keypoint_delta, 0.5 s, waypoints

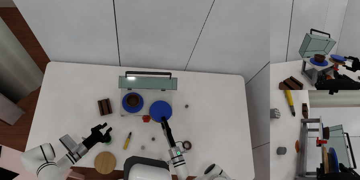R 149 1162 327, -31 0 95, 0 -100 0, 50. L -126 1135 287, 70 16 70, 71 -18 -68, 29. Camera 1284, 1 92 39, 100 -1 0

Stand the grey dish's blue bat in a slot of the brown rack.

R521497457491511493503503502 L611518520491457510531502471
